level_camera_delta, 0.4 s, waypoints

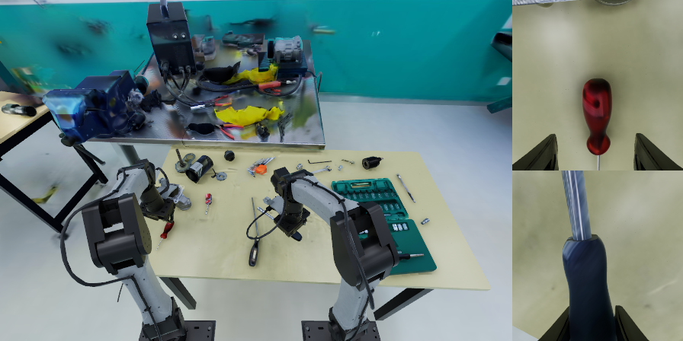R 96 736 398, 2 100 -3, 74 1 67, 26. L -347 743 457, 1 100 3, 97 0 -24, 51. Camera 809, -2 74 68, 100 3 0

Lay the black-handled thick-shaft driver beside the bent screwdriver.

R454508465503548500474 L500500500500500500501
